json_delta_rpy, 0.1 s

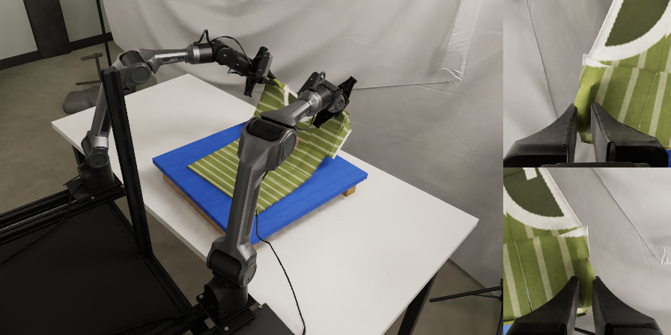R 550 -154 279, 77 31 -56, 63 -22 75, 12. L 556 117 265, 78 -23 -58, -62 -17 -77, 12. Camera -402 -759 866, 57 57 -60, 71 -70 1

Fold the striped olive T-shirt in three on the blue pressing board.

{"right": {"position": {"x": 4.4, "y": -1.9, "z": 15.4}, "rotation": {"roll": -0.2, "pitch": -2.9, "yaw": -0.7}, "grip": 0.00}, "left": {"position": {"x": 6.4, "y": -1.6, "z": 17.9}, "rotation": {"roll": 0.1, "pitch": -3.5, "yaw": -0.1}, "grip": 0.00}}
